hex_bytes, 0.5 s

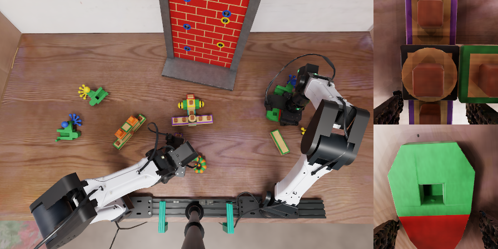R 375 855 345, 0 100 -1, 23 0 97, 70. L -58 846 155, 5 96 26, 98 0 -19, 53. Camera 873, -1 94 34, 100 1 0

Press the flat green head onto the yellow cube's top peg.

80B81E8068027FC80F3E37FF8068028008008006CF
